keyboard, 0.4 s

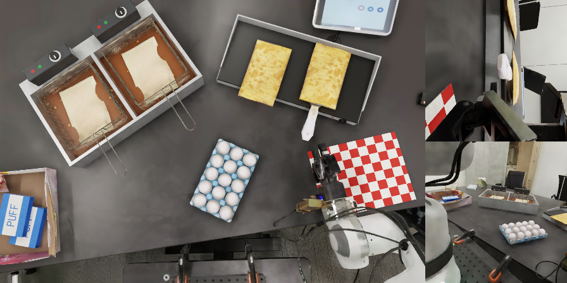R 285 988 105, -20 18 96, 7 -98 20, 57. Camera 1072, -5 99 13, 100 5 0

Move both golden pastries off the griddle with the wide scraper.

> d1 x1
